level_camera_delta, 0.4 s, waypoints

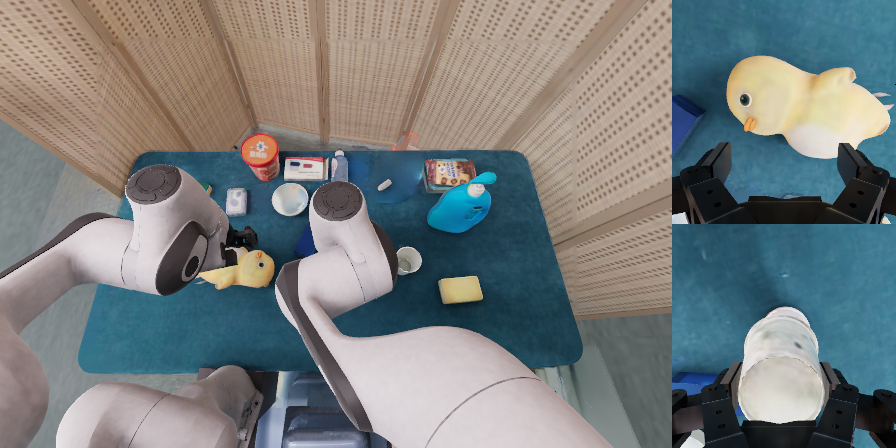R 9 682 182, 1 100 1, -33 1 -94, 54. L -242 665 200, -1 100 2, -98 -1 -22, 78. Camera 871, 1 93 37, 100 -1 0

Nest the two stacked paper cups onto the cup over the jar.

R493501503499500501461 L481494497498503499501
